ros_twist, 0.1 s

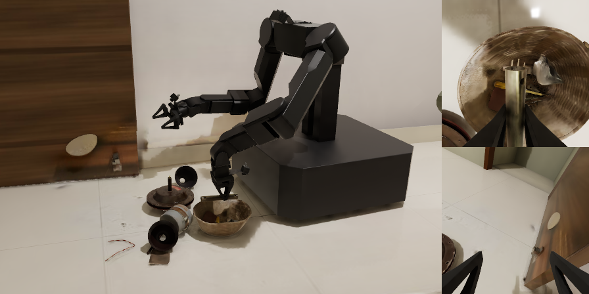R 516 -275 294, 95 15 -28, 24 -91 33, 79. L 387 181 120, -10 2 -99, 10 100 1, 19. Camera 960 1679 902, -33 -88 -34, -94 35 0

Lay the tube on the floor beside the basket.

right_twist: {linear: {x: 0.000, y: 0.000, z: 0.000}, angular: {x: 0.00, y: 0.00, z: 0.00}}
right_gripper: {position: 0.080}
left_twist: {linear: {x: -0.052, y: -0.239, z: -0.008}, angular: {x: -0.12, y: 0.11, z: -0.45}}
left_gripper: {position: 0.004}
